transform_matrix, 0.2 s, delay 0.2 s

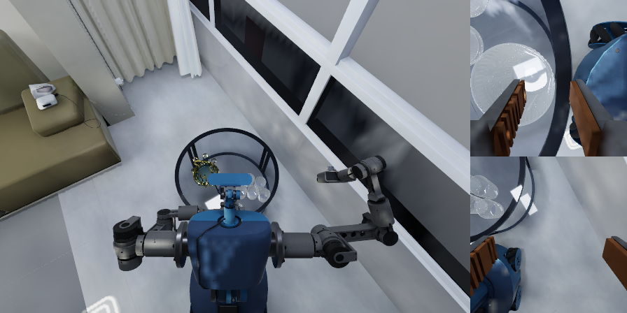R 322 -480 495, 28 0 -96, 3 -100 1, 68. L 238 -51 134, 9 -26 -96, -98 -18 -5, 29. Camera -93 0 1500, 47 -2 -88, 1 -100 2
right matrix: 0.960 0.028 0.280 0.322 0.030 -1.000 -0.002 -0.480 0.280 0.011 -0.960 0.495; gripper: 0.068
left matrix: 0.158 -0.983 0.093 0.238 -0.949 -0.178 -0.259 -0.051 0.271 -0.047 -0.961 0.134; gripper: 0.029

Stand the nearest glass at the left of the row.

right matrix: 0.959 0.028 0.281 0.322 0.029 -1.000 -0.002 -0.480 0.281 0.010 -0.960 0.495
left matrix: 0.161 -0.983 0.088 0.237 -0.950 -0.179 -0.256 -0.050 0.268 -0.043 -0.962 0.130; gripper: 0.027
